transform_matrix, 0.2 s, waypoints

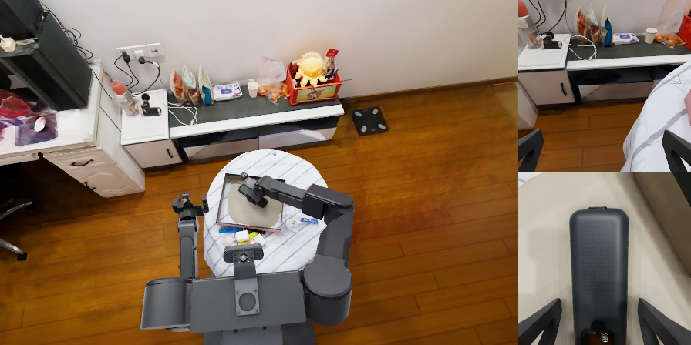R 451 -34 26, 12 30 -95, 74 -67 -12, 63. L 439 236 103, 93 2 -37, 1 -100 -3, 99. Camera -14 -35 1238, 43 -3 -90, -8 -100 -1
right matrix: 0.666 0.736 0.123 0.451 0.682 -0.667 0.301 -0.034 0.303 -0.117 -0.946 0.026; gripper: 0.063
left matrix: 0.373 0.007 0.928 0.439 -0.023 -1.000 0.017 0.236 0.927 -0.028 -0.373 0.103; gripper: 0.099

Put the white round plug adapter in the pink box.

right matrix: 0.664 0.737 0.124 0.453 0.682 -0.665 0.303 -0.035 0.306 -0.117 -0.945 0.029; gripper: 0.064
left matrix: 0.373 0.007 0.928 0.440 -0.023 -1.000 0.017 0.238 0.928 -0.028 -0.373 0.104
